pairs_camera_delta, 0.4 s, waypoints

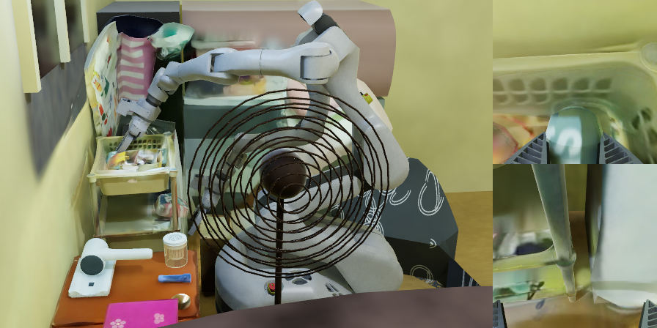R -219 248 2350, -51 82 26, -4 -32 95, 119. L -475 -29 2135, -57 80 21, -15 -35 92, 43. Base. Camera 742, 0 -94 -34

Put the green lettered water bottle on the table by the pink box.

R: position x=+0 y=+0 z=+0 | L: position x=+2 y=-6 z=-1 rotation rx=+1.0 ry=+0.0 rz=-0.5 grip=-10 | base forward=+0 left=+0 turn_left=+0.0
